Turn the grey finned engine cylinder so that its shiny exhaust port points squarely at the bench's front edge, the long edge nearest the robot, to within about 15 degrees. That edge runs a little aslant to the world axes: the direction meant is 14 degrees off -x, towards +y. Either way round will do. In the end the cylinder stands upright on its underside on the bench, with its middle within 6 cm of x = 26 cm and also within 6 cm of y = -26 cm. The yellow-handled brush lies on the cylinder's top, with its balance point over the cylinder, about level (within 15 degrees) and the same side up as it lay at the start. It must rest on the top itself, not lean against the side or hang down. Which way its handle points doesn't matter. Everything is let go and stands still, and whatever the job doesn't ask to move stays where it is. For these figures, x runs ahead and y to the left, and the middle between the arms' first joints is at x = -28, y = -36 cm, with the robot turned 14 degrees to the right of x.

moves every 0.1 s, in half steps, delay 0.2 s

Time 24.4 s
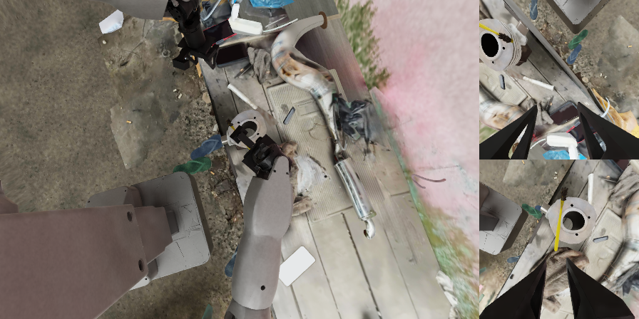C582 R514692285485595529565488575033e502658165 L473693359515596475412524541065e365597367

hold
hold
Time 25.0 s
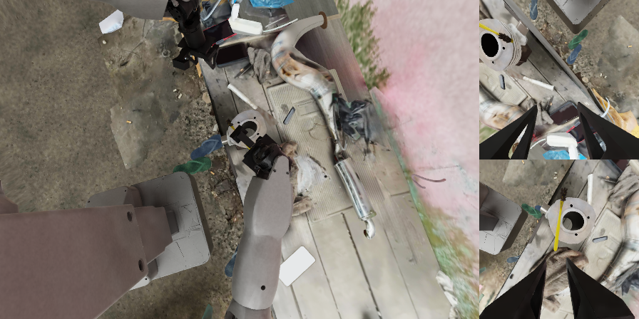C582 R514691285485595529565488575033e502658165 L473693359515596475412524541065e365597367

hold
hold
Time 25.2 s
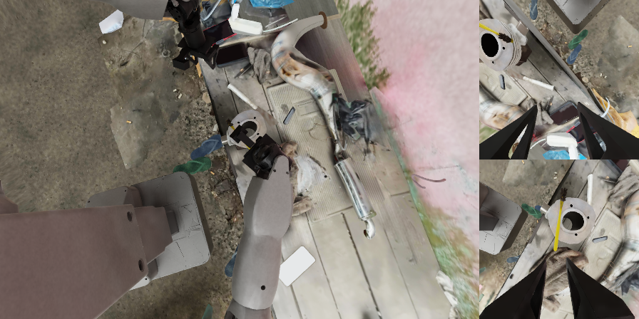C582 R514691285485595529565488575033e502658165 L473693359515596475412524541065e365597367

done
